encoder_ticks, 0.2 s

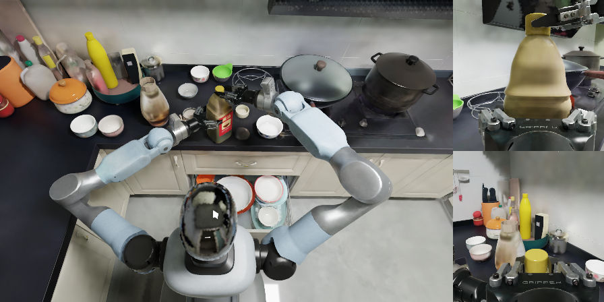R joints -83 -54 61 92 129 -5 -31, 591 -9 292, 50 83 -26, 86 -52 1, 34. L joints 147 34 -127 -110 -93 12 -3, 592 -15 168, 63 -77 -9, -78 -63 0, 86. Camera -157 -27 980, 55 -2 -83, 1 -100 3
1107,1428,2737,3097,3518,1997,1692,34,3717,2437,599,802,988,2185,2013,86

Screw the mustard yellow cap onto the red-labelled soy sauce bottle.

1155,1434,2742,3181,3561,1993,1833,0,3717,2448,595,730,964,2180,1831,47
